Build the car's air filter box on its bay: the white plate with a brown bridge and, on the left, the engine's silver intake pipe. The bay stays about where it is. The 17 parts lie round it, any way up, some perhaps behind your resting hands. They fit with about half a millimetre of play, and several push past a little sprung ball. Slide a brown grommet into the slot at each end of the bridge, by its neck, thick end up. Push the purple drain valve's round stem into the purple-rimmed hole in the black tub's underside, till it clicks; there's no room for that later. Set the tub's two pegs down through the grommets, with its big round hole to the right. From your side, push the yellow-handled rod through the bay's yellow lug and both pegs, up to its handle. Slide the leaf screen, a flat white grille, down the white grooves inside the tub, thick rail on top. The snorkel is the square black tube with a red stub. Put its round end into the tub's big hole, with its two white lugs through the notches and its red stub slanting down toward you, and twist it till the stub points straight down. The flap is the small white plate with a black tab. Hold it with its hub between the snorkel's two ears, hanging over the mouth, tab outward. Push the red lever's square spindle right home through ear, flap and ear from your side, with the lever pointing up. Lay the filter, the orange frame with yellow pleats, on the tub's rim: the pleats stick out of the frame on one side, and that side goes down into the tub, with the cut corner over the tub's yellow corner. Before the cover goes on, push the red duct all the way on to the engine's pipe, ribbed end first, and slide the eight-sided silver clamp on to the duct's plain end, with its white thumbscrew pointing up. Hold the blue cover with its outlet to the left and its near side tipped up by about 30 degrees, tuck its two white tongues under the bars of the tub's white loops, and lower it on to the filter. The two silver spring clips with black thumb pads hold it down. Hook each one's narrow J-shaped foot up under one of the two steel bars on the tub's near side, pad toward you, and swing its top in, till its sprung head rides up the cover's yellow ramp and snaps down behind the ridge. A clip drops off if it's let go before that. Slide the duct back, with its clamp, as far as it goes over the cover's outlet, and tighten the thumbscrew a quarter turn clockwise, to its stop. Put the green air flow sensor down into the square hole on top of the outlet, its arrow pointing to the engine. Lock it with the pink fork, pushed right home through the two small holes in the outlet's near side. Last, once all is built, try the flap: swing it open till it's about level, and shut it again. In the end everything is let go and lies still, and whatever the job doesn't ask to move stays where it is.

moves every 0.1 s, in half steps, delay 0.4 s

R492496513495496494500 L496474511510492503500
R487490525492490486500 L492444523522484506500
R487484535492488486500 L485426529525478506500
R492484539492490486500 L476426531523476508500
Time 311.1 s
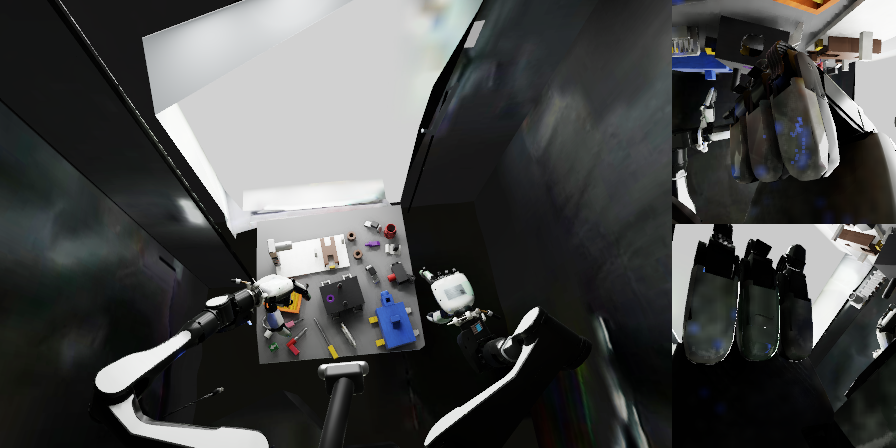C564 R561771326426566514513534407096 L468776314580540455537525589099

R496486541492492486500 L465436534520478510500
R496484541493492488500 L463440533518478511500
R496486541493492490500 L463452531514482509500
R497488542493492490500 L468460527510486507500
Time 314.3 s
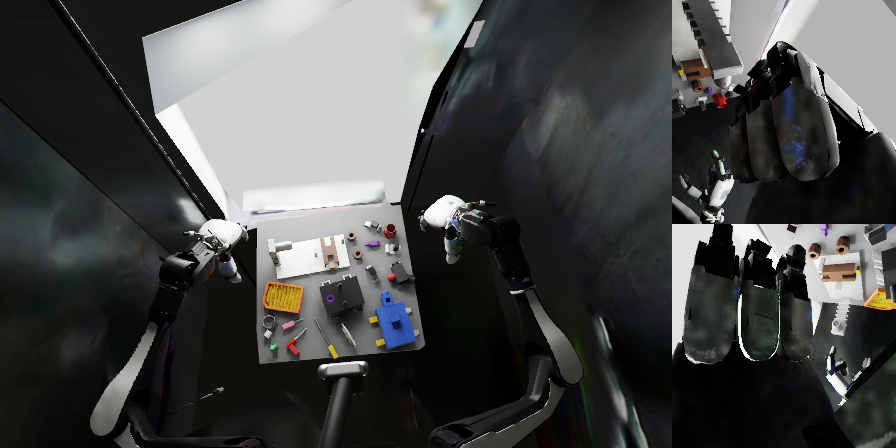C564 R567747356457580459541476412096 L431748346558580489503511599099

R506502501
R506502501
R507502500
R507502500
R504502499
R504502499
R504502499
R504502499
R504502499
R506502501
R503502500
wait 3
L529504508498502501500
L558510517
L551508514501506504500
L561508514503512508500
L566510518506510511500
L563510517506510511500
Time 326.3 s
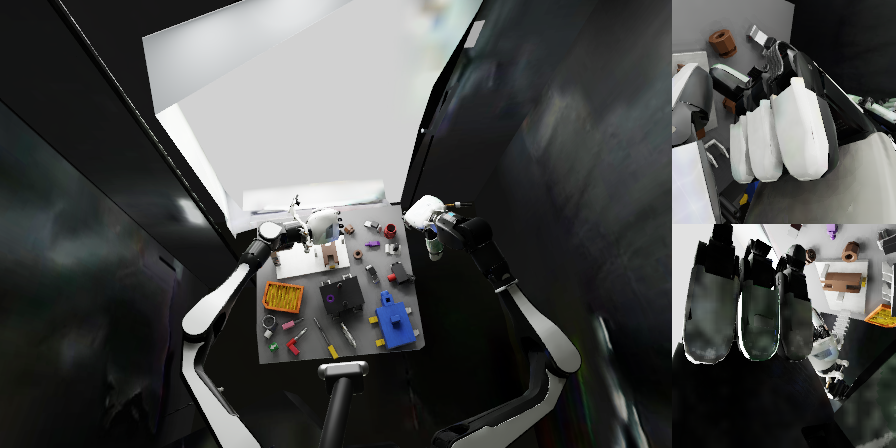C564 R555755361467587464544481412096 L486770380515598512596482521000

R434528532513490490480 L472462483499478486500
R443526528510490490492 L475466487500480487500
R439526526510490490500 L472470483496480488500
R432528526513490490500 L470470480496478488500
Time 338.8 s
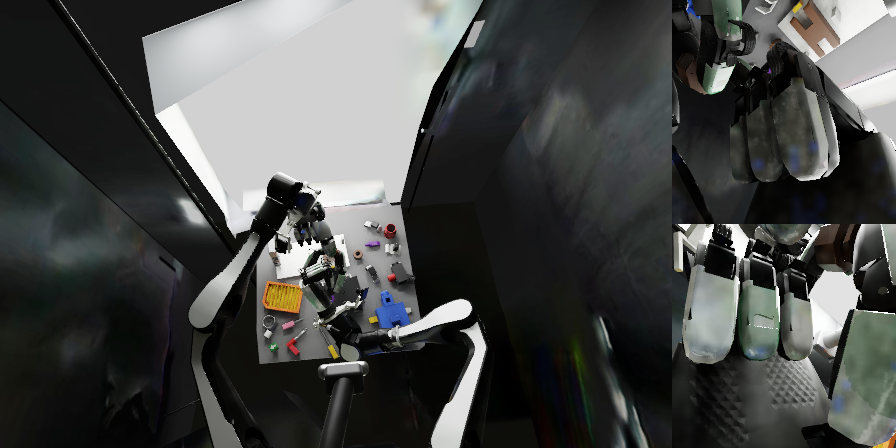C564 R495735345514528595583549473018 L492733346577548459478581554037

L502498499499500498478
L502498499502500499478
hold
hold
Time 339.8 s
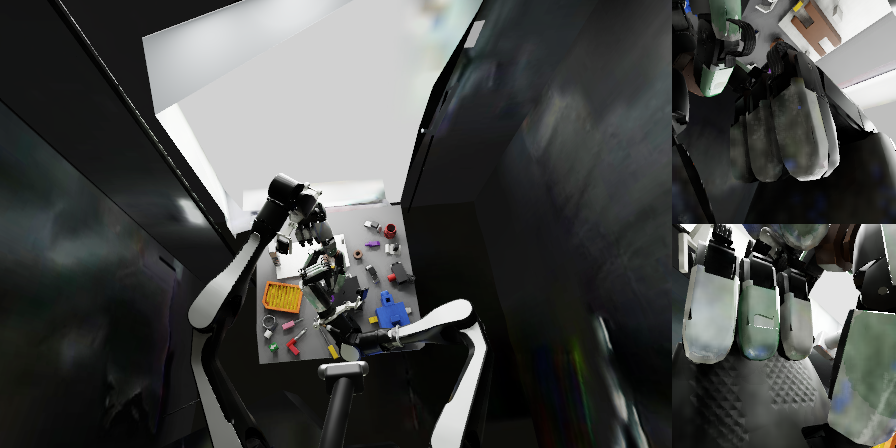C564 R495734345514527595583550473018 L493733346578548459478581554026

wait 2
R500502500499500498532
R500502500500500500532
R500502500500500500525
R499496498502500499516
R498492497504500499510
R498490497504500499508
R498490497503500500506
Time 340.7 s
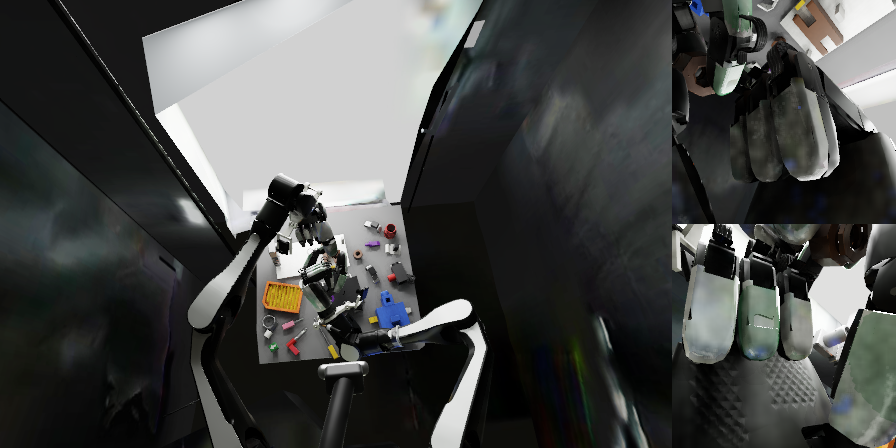C564 R495736345515529595583549472034 L493733345578547459479581555026

R498490497504500502505
R498490497506498501505
R493496480503498500505
R490500470502498499505
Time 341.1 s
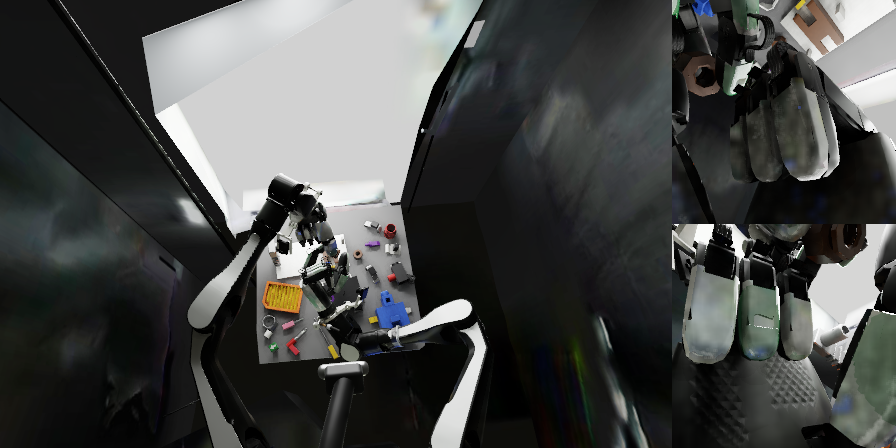C564 R495736345515530594583548472039 L493733345578547459479581555026

R487502467500498500505
R490500477501498502505
R493494480503498500505
R493492480
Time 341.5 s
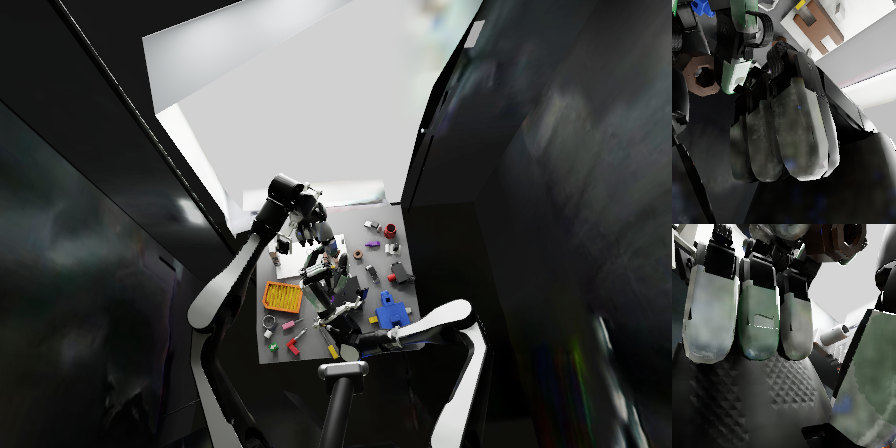C564 R495737344515530594583548472039 L493733345578547459479581555026

R492492479
R493494480
R493494480
R495494484
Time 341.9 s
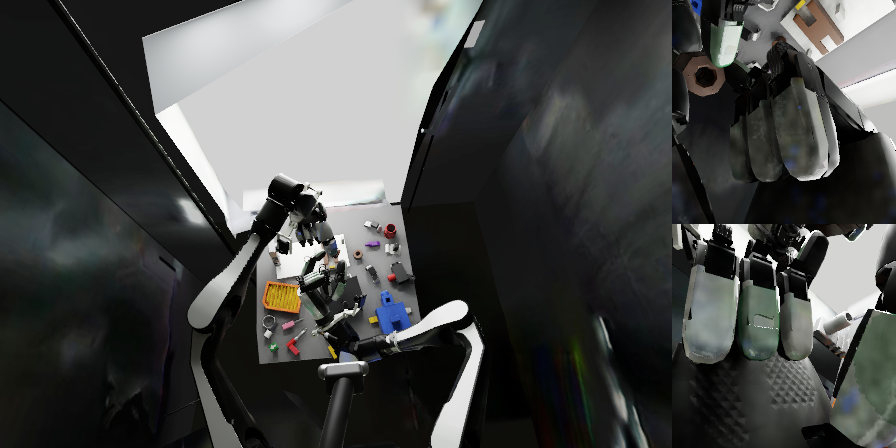C564 R493738340515530594583547472040 L493733345578547459479581555026

R496490491
R498486497504500502500
R499486498
R499488496
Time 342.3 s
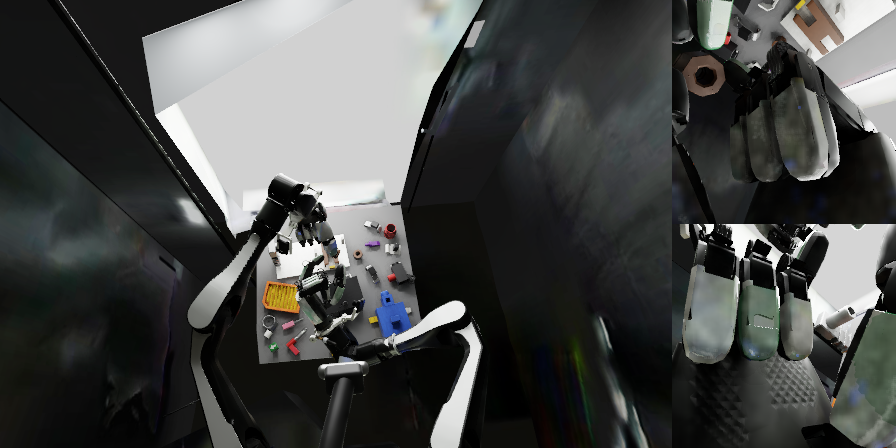C564 R492738337514531594583547472040 L493733345578547459479581555026

R499490496
R499490496
R498490497
R498490497
R499490496
R499490496
R499490496
R499490498
R499488498
R499492498
R499492498
R499492498
R499492498
R500492497
R500494497
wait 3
L495508506512506503490
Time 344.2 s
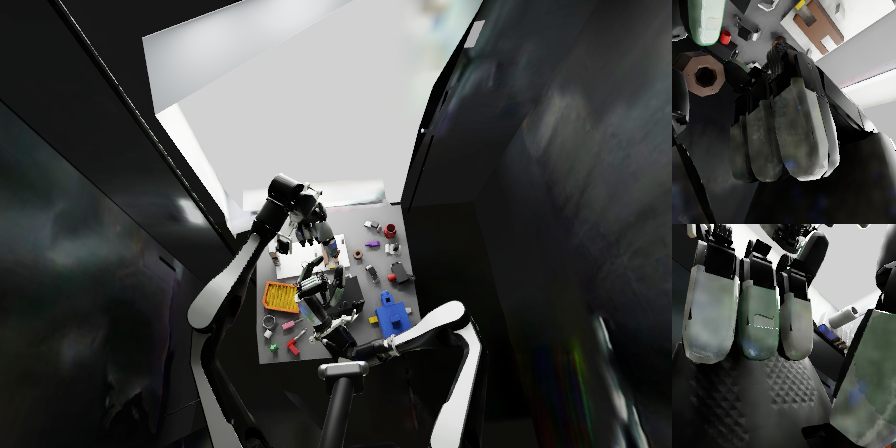C564 R492737337514530594583548472040 L493733345578547459479581555026

L490518513526512505490
L494524515534516505490
L492526513532516503490
L494526515531516504490
L494524515531516504490
L495524516532518503490
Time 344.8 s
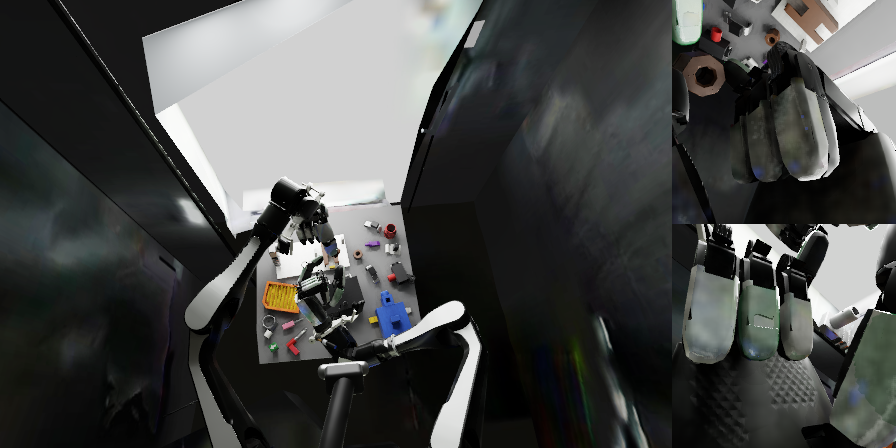C564 R492737337514530594583548472040 L493735347574555461481572567026

L496526518532518503490
L494528519532518503490
L496528521531518504490
R505498496488504507500 L494530522531518504490
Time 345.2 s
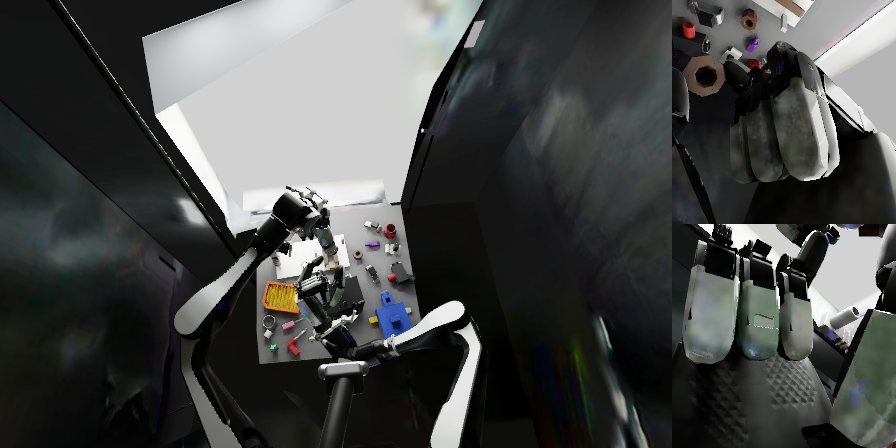C564 R492737337514530594583548472040 L492739351568565467487555582026

R510498493475506514500 L494532525531518504490
R514498489469506519500 L494534525531518504490
R517502490468504517500 L493534528530520507490
R525504493468506517500 L493534528529520508490
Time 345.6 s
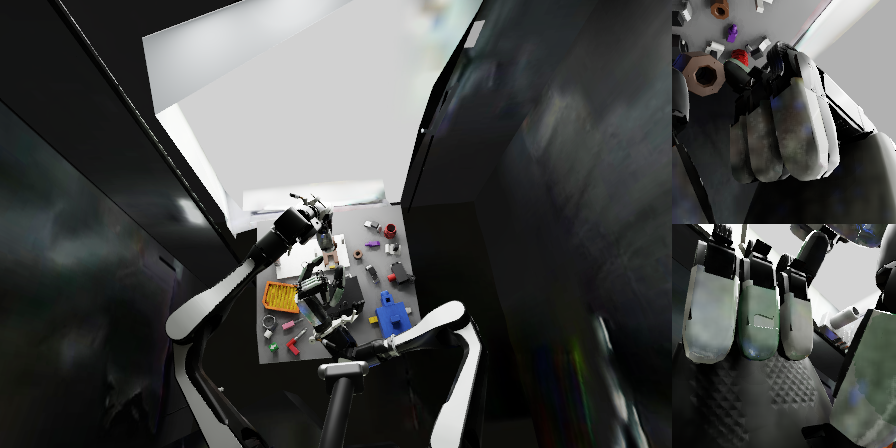C564 R492737336515531594583548471040 L492744355563573473495538592026

R530502497468506517500 L496536528528522507490
R536502501468506517532 L491538532528522507490
R541502504469506516532 L487538535526520508490
R546504508471508515525 L485538534524520509490
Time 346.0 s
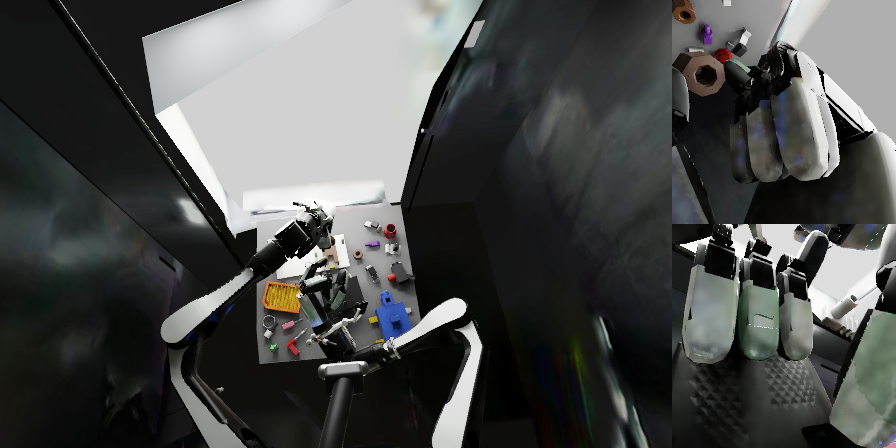C564 R495738335513554583575549456040 L490751362556581483508515599026

R548504511470506513515 L490538533523522510490
R552504513468506514510 L497538530524526512490
R559502515469508516507 L505538529524528512490
R564502519469508516505 L505538526521528512490
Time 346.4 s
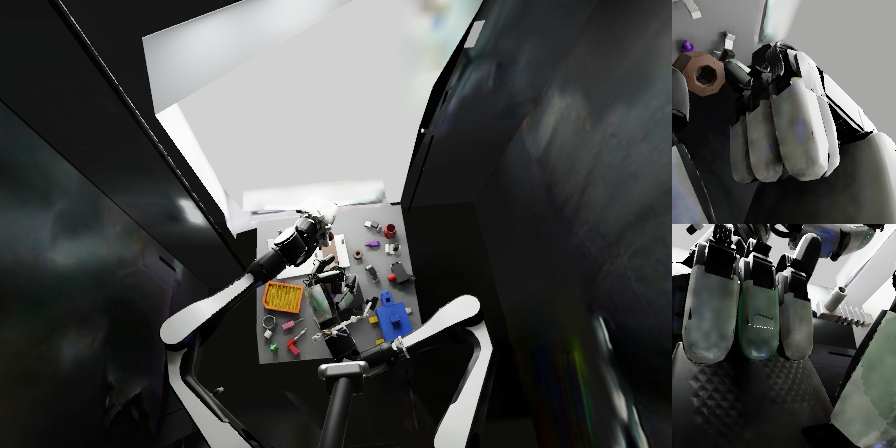C564 R502739335508572569568547443063 L489758368550586491522498597026

R568502521468508514505 L501536527518526511490
R575502526470510513500 L501534524517528512490
R579504531471512515500 L498534524518528514490
R581506531469512516500 L500534523516528511490
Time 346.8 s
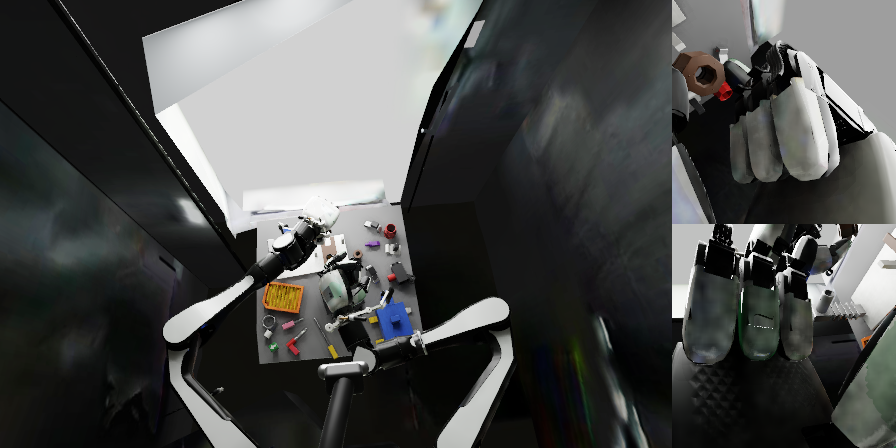C564 R511741337501586550561539431068 L487765374541591498539485591026

R580504530469510516500 L498534521514528512490
R580504530470510517500 L499532518514530515490
R577506529470510520500 L499532518515530516490
R573506527470510520500 L498530517513532518490
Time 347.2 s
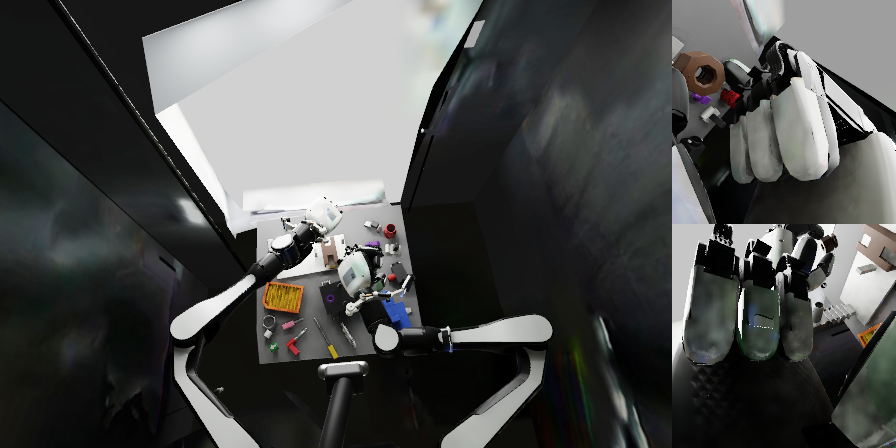C564 R521742340496594533556530423069 L487770378533594502555479581026

R569506525472510519500 L501530512509530516490
R562506523473510518500 L501526512510530517490
R558506521474510519500 L503526508509530516490
R558506521472512519500 L504524505506532515490
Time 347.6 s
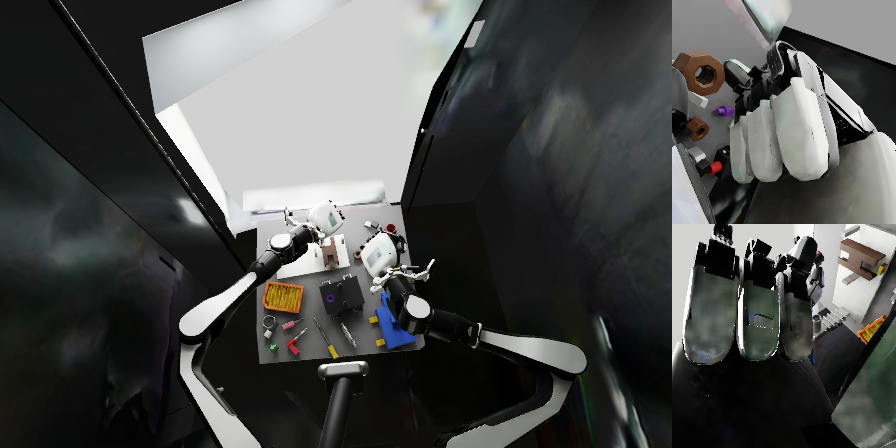C564 R535743346486599510550516415069 L486777382523597506574478563026

R563508520469512519500 L502524503505532516490
R560508523467510520500 L505512504506530515490
R555508523468510521500 L511502504505530514490
R551508521470510520500 L512504499504530512490
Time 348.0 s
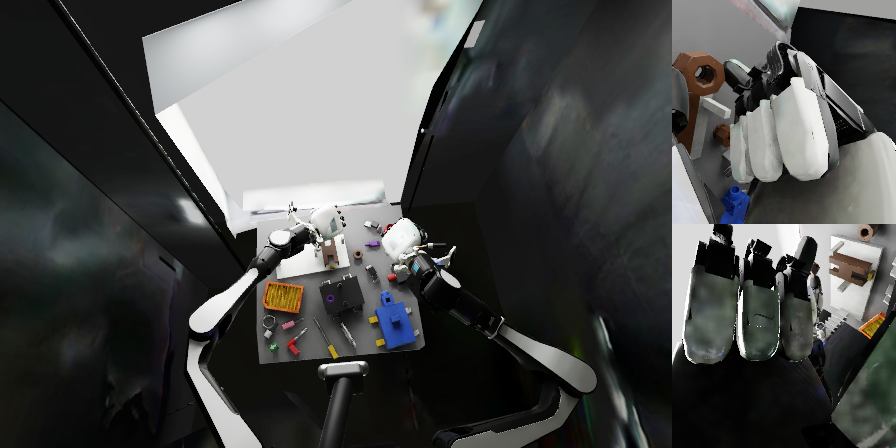C564 R546745349478597493546504411069 L486781384513599509588484545026

R543506517475508517500 L509506498502526513490
R532504513478506514500 L506508495501520512490
R519502508486504508500 L505504496501512504490
R513500508489504506500 L505500496
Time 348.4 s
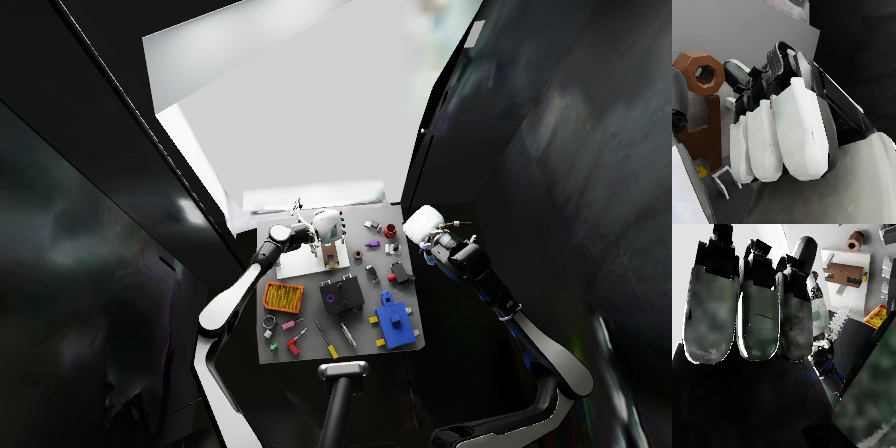C564 R558746353467591475542490410069 L487784384505599511597493525026

R512500506489502506500 L500502500
R513500508489502508500 L499502498
R515502506490502507500 L499502498498500501490
R515502506489504506500
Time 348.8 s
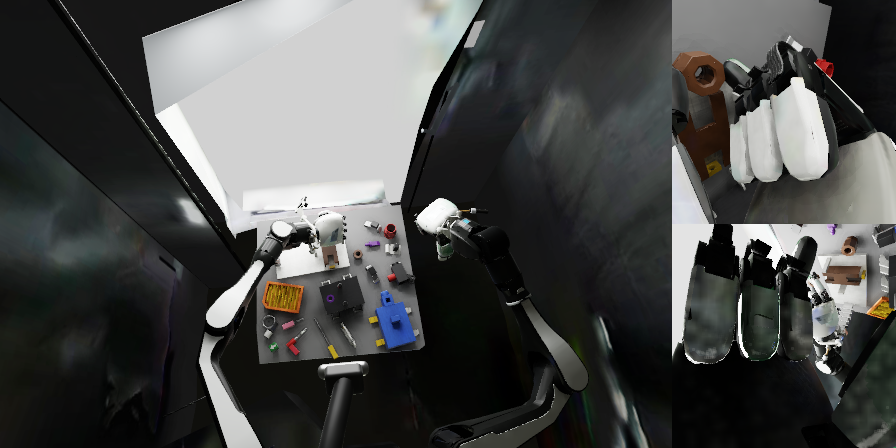C564 R563747355461586467540484410069 L487785384501599511599497516026

R514502505489504506500 L500502500
R508500504494502505500
R504500502
R500502500
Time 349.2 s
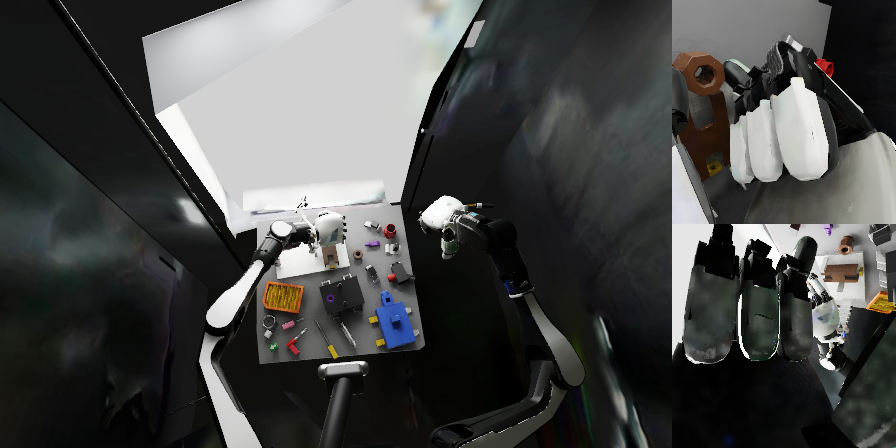C564 R566747356457581461540478411069 L487785384501599511599498516026

hold
hold
hold
hold
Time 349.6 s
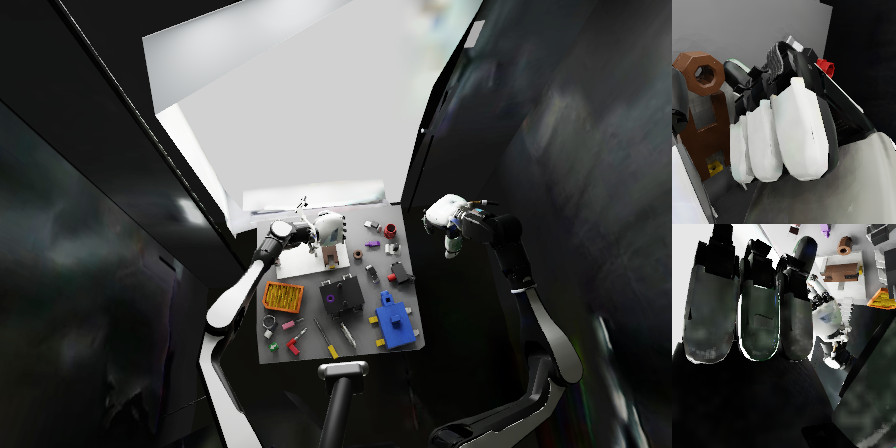C564 R568748356455579459540476411069 L487785384501599511599498516026

L497506492498498501490
L493510488
L494510489
L498510487497502500490
L494504489
L497502490
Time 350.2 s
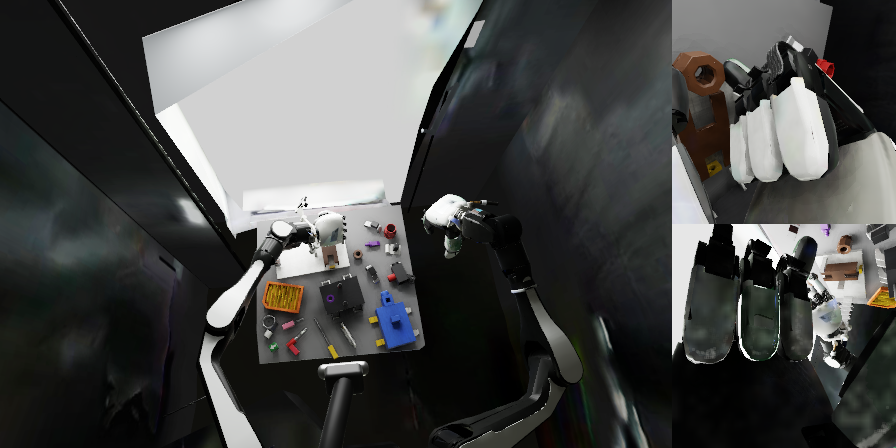C564 R567748356455579459540477411069 L488785383501599511599498516026

L502502486497500500490
L502500493
L503496498
L504496499
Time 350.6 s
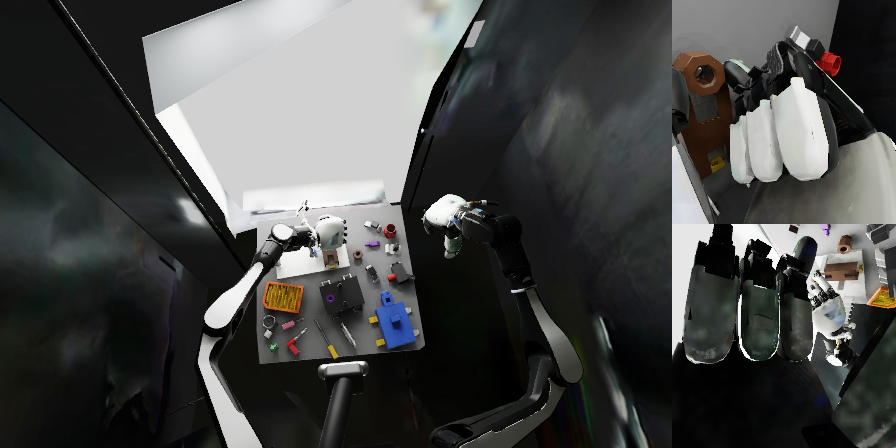C564 R567748356455579459540477411069 L488787381500600509599498515026

hold
hold
hold
L502494499500500497490
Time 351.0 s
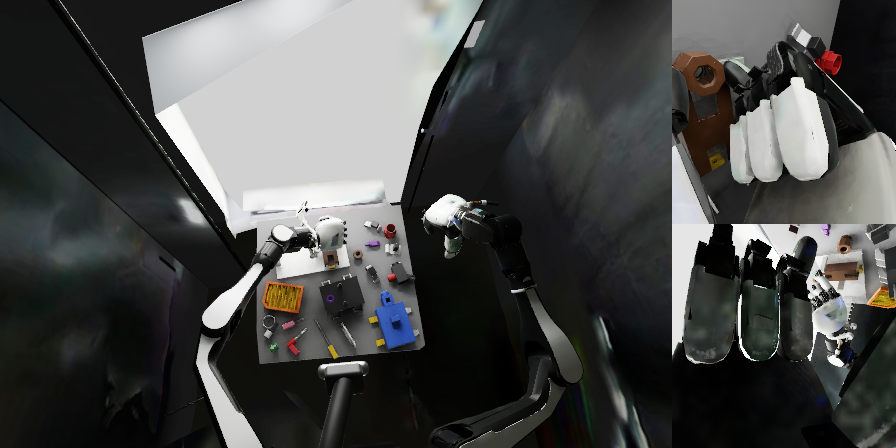C564 R567748356455579459540477411069 L488787380500600509599498516026

L504488502
L504490502
L506492501
L502500499
L500504500
hold
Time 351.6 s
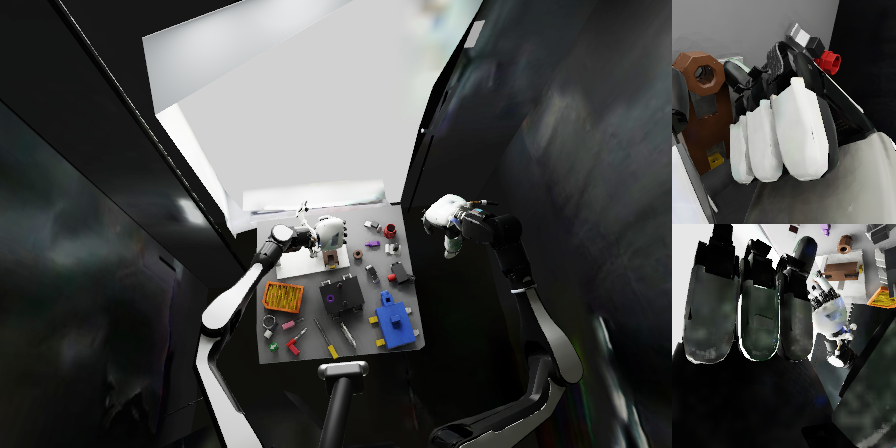C564 R567748356455579459540477411069 L488786380501600509599498516026

hold
hold
hold
L497500500
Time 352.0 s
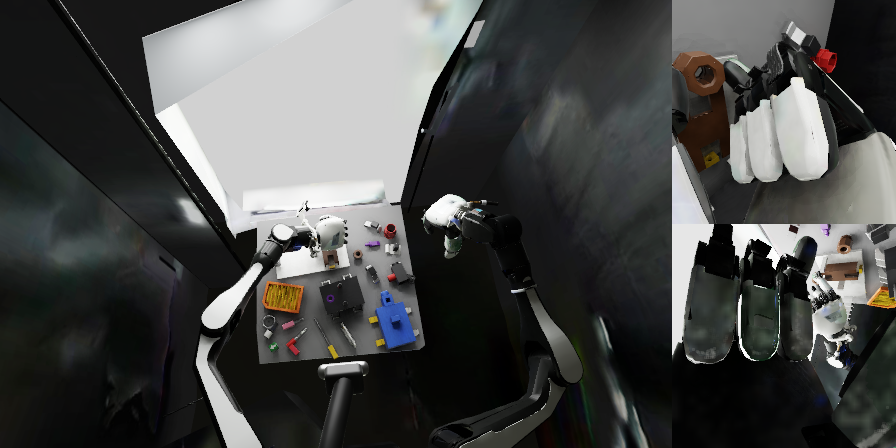C564 R567748356455579459540477411069 L488786380501600508599497516026

L493500500500500503490
L494500502
L497500502
hold
L500502500
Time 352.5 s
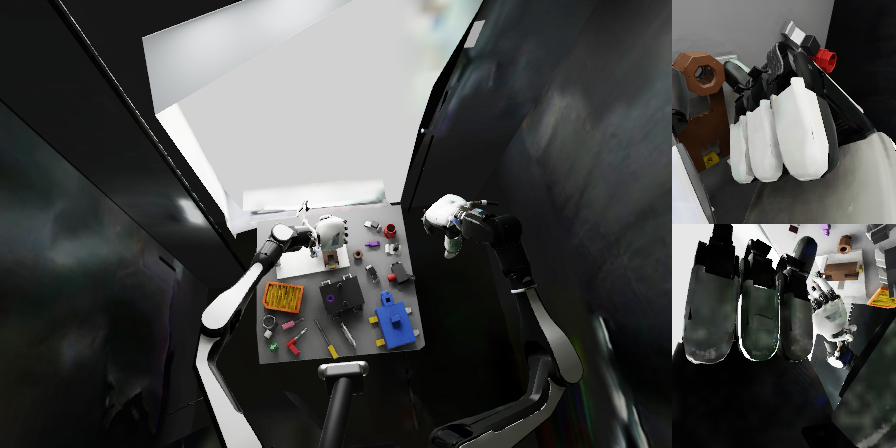C564 R567748356455579459540477411069 L488786380501600508599497515026

hold
hold
hold
hold
L496504498
L494510495498500501490
L495508496
L496506498
L498506497
L500504497
L503502498
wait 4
L498502494
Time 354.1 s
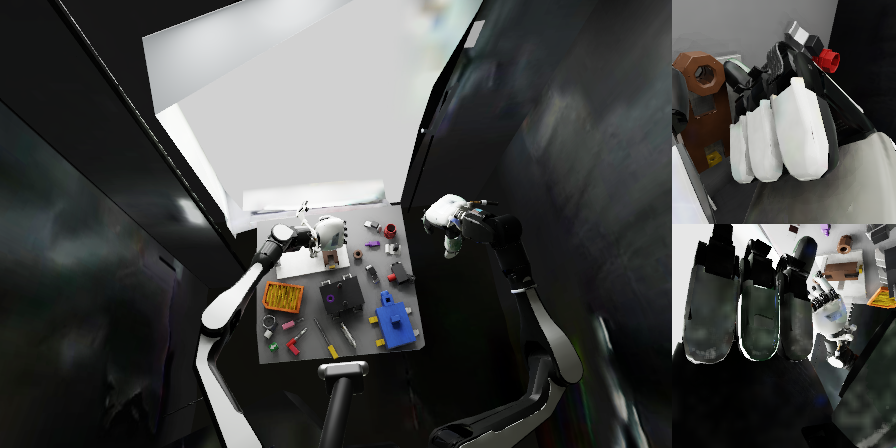C564 R567748356455579459540477411069 L488786380500600508599498516026

L497504490
L499506486
L500506483
L500504487
L504504492
L504504495
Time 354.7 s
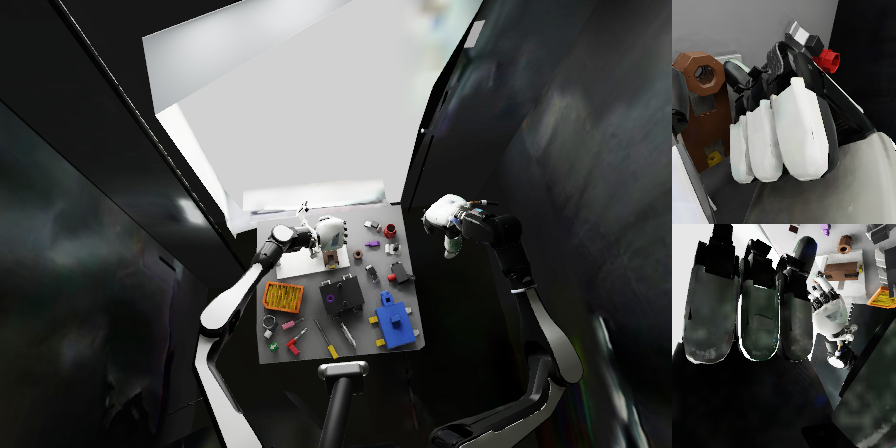C564 R567748356455579459540477411069 L488786379500600509599498516026

L501504494
L499504496
L499504496
L502504496
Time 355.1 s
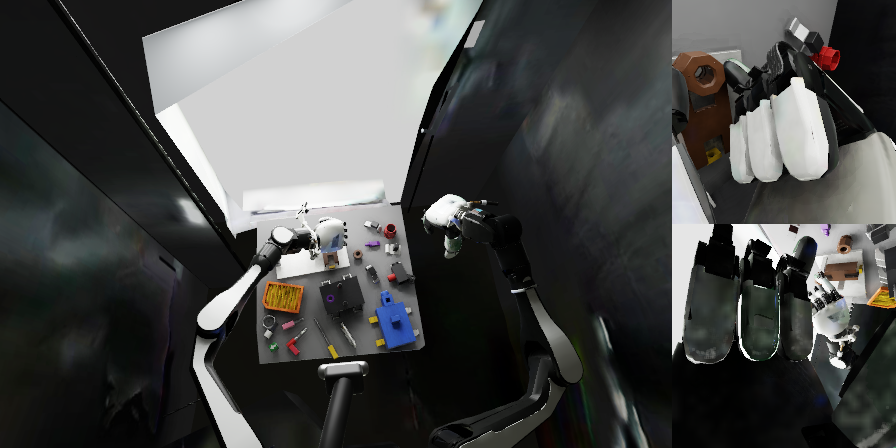C564 R567748356455579459540477411069 L488786379500600509599498516026

L502504496
L501504494
L499504496
L499504496
L502504496
L502504496
L501504494
L499504496
L505506494
L511508492496502498490
L504508489
L495506486498500501490
L496504488
L501502492
L504502495
L504502495
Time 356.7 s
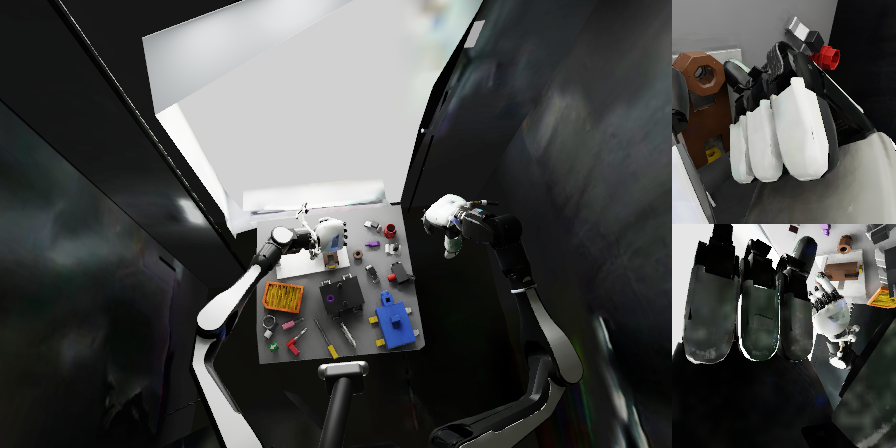C564 R567748356455579459540477411069 L488786378501600508599498517026

L502502496
L500502497
L502502496
L502502496
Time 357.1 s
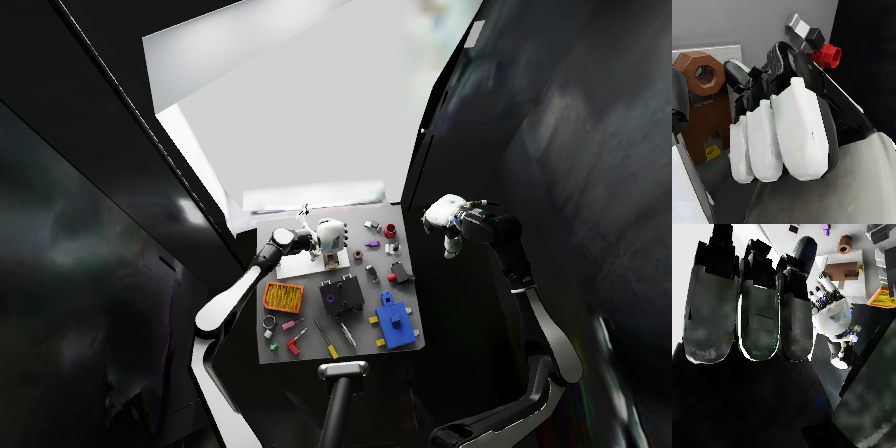C564 R567748356455579459540477411069 L488786377500600508599499517026

L502502496
L503502498
L502502496
L502502496
hold
L500502497
L502502499
L501504492500500500509
L499504486
L498506481
L499506486
L501504492
L502502496
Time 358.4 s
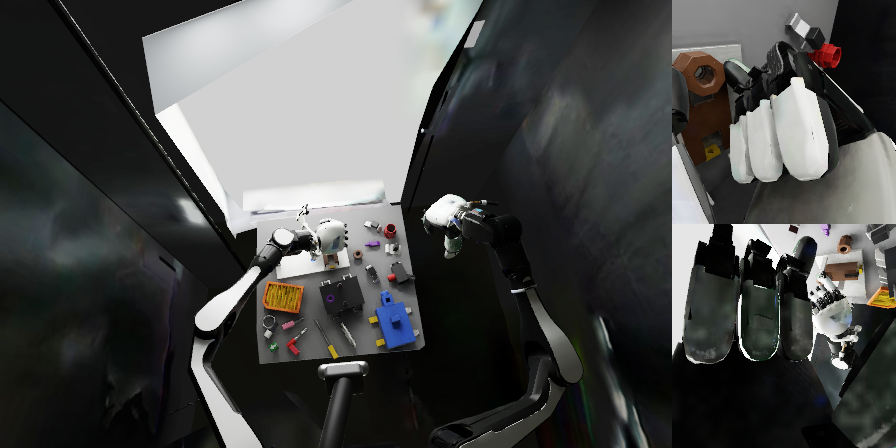C564 R567748356455579459540477411069 L488786377500600509599499517026

L503502498
L502502496
hold
hold
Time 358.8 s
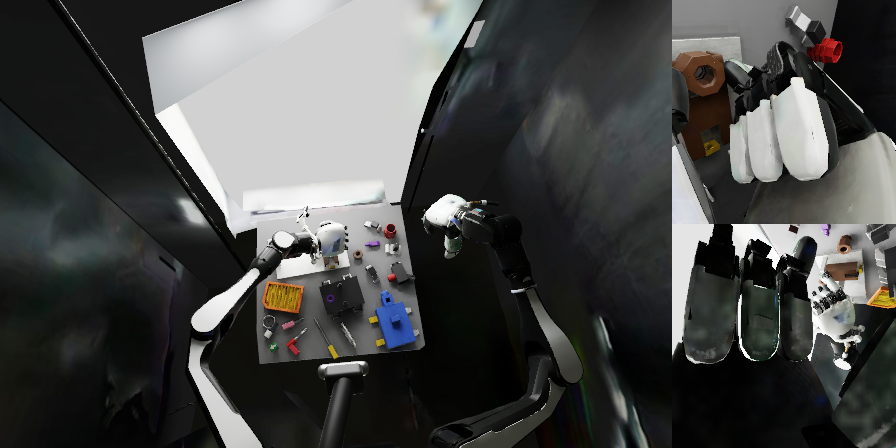C564 R567748356455579459540477411069 L488786375500600508599499517026

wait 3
L500504493
L499504488
L498504487
L499506486
L499506486
L501502492
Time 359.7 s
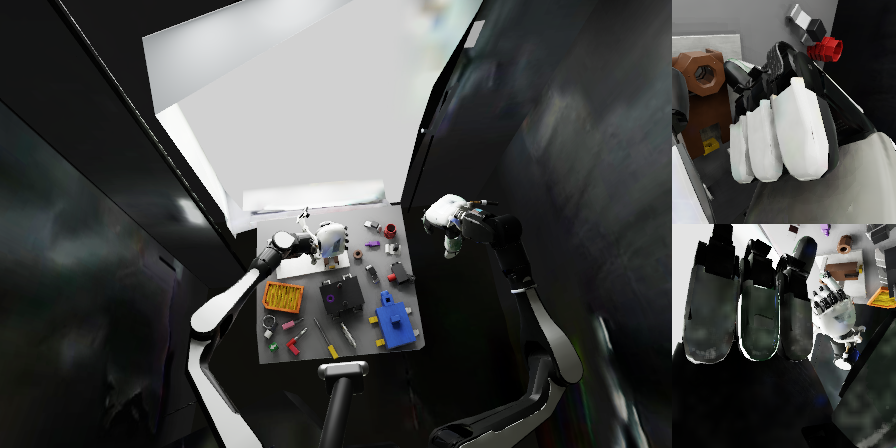C564 R567748356455579459540477411069 L489786375500600508599499516026

L500500497501500502500
hold
hold
hold
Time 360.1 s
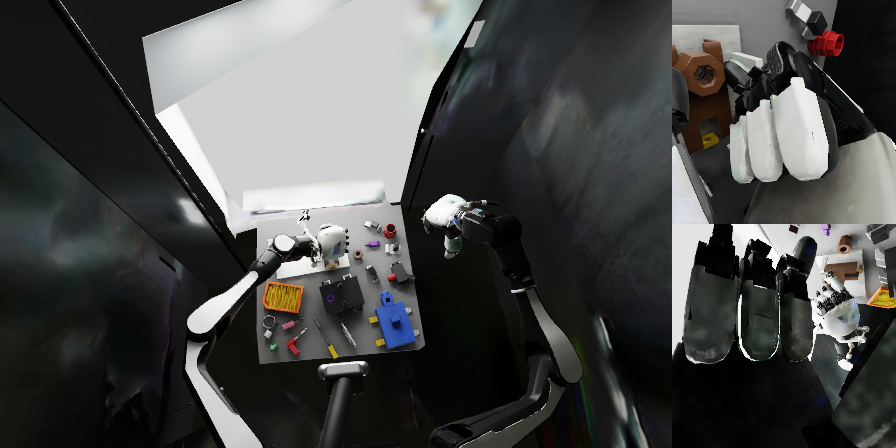C564 R567748356455579459540477411069 L489786373500600509599499516026

hold
L502502499499500498522
L502502499499500498522
L500502500500500500514
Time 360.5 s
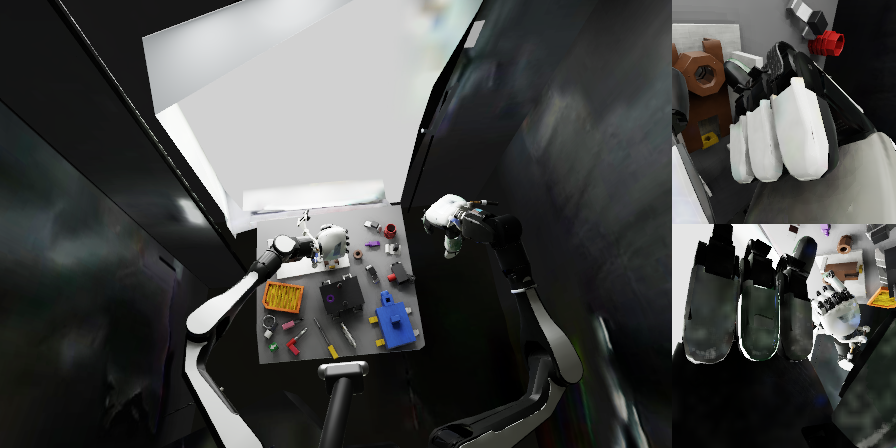C564 R567748356455579459540477411069 L489786373499600509599499516026

L496502501498500501509
L494502499498500501507
L494502499501500502506
L494502502501500502505
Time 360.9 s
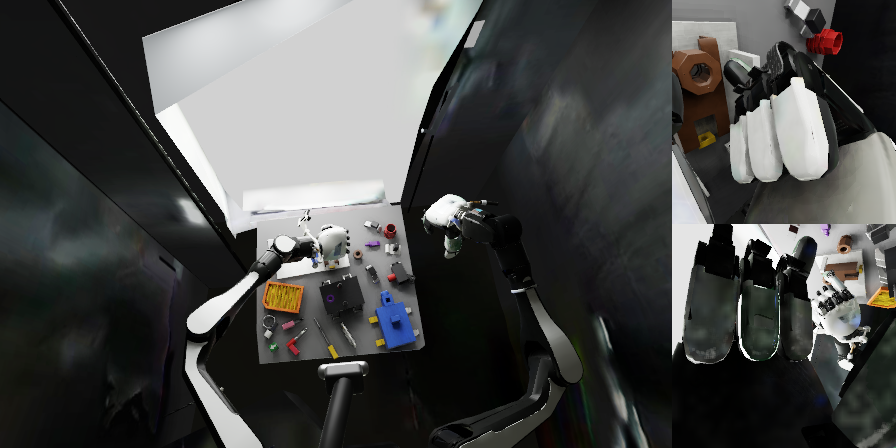C564 R567748356455579459540477411069 L490786372501600509599498516035

L492502503500498500505
L492482503501498502505
L494460505503498500505
L493446508
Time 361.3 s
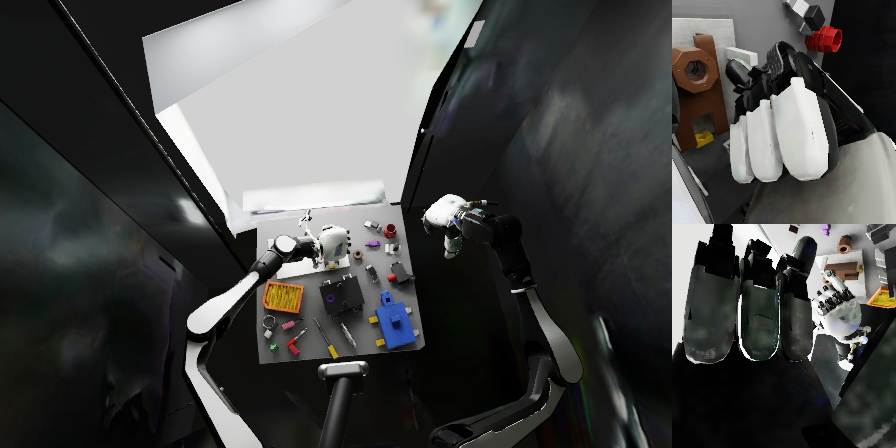C564 R567748356455579459540477411069 L490786372500600509599498515037

L495442506
L496464505
L496486505
L496496505
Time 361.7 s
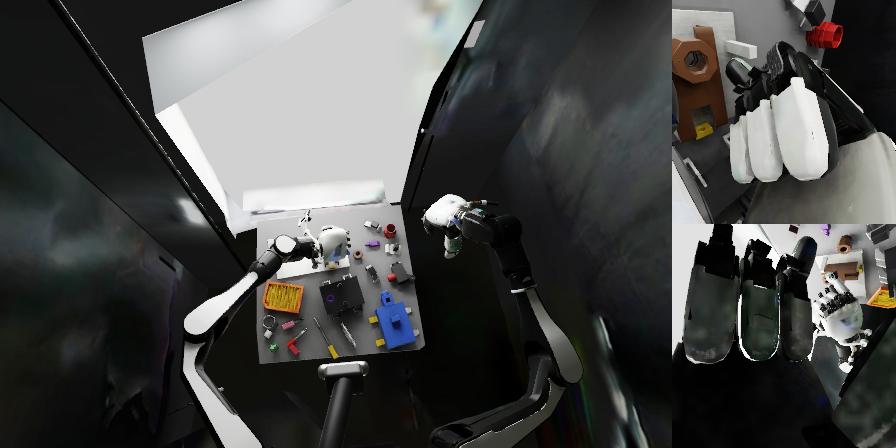C564 R567748356455579459540477411069 L490782371500600507599499516038

L495498506
L496494508
L497494510
L496494508
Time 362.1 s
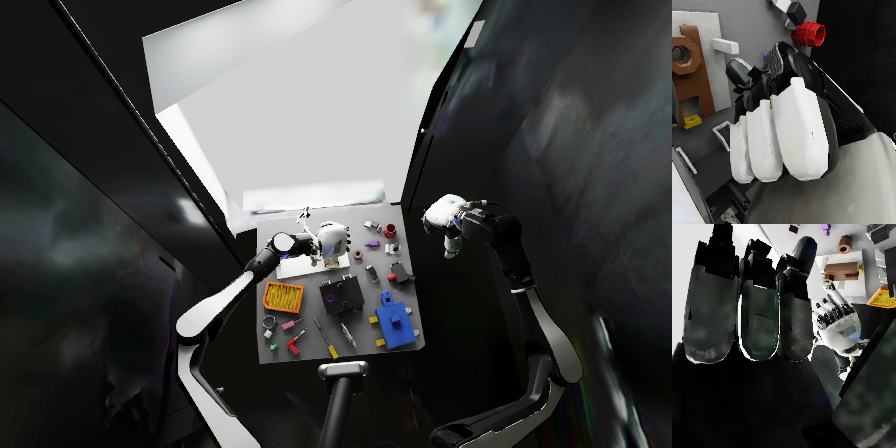C564 R567748356455579459540477411069 L490778371500600509599498515038

L499494508
L499494508
L497494510
L498494507
L498494507
L499494508
L497494510
L497494510
L523484498498494497500
L550472487492490493500
L554468489497492492500
L566490491495492494500
L564514489490490497500
L561522491492492499500
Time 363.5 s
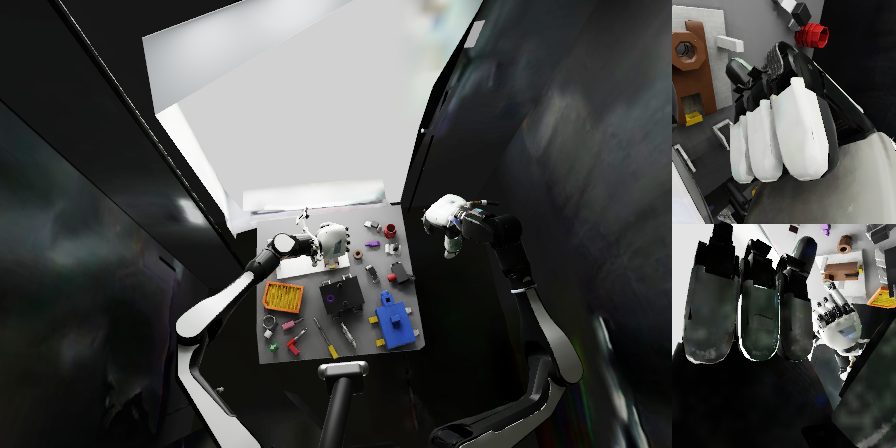C564 R567748356455579459540477411069 L490778370500600505598499520038

L542512496
L530512503499494498500
L524516502496490498500
L521518504494490499500
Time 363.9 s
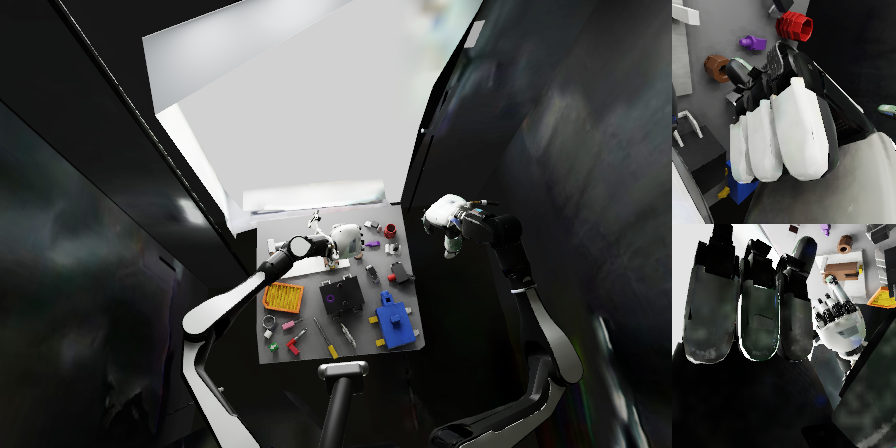C564 R567748356455579459540477411069 L501777366504600498596497526038

L519514506497492500500
L518510507500494500500
L518508504500496500500
L515506504499496498500
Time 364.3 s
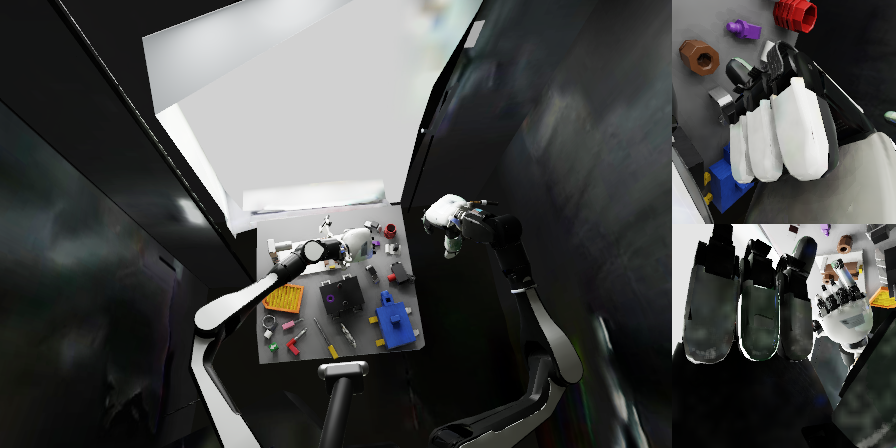C564 R567748356455579459540477411069 L507782364505600492595497531038

L512504506499494498500
L509504506
L506496511
L503492510
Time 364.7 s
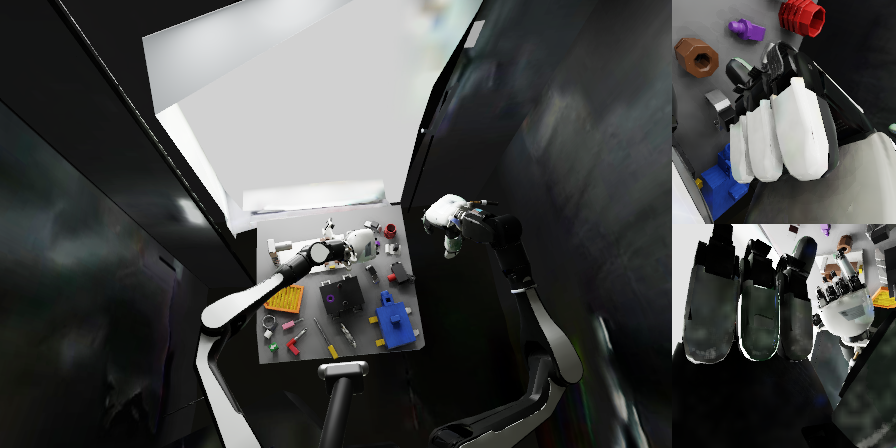C564 R567748356455579459540477411069 L510784364505599490594498533038

L501490512
L500492510
L500494510
L500494510
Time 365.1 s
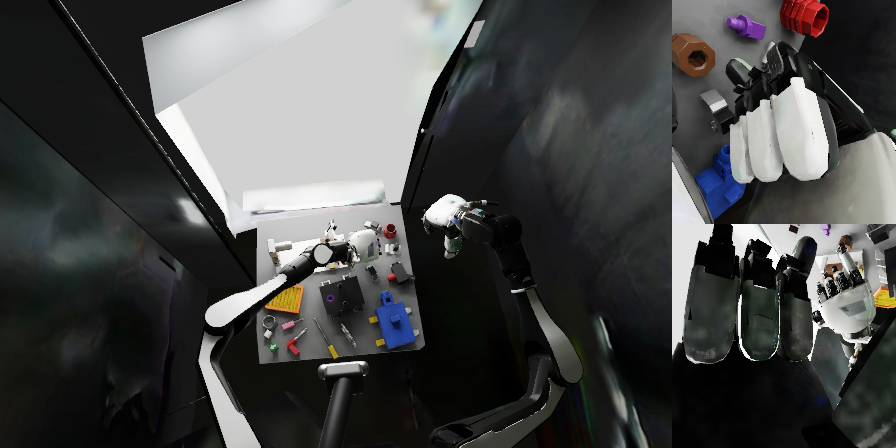C564 R567748356455579459540477411069 L512785363506599489594498535038

L500494510
L499492508
L499494508
L500492510
L502492509
L500494507
L500494507
L500492510
L500492510
L499494508
L499494508
L500494507
L502492509
L500492510
L499494508
L499494508
L499494508
L500492510
L502492509
L504506509504502502500
L507516510505504504500
L510518507
L508514504501502502500
L505508506
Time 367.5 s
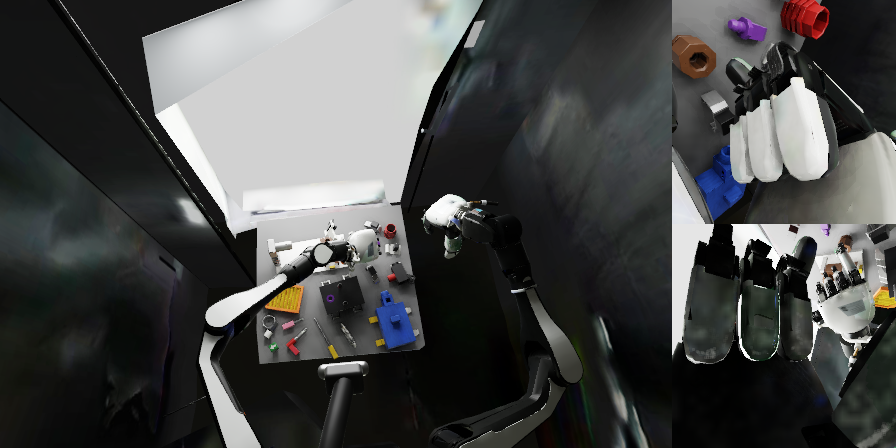C564 R567748356455579459540477411069 L512785364505599490594499534039

L502508509
L502510509
L500512507
L500506507
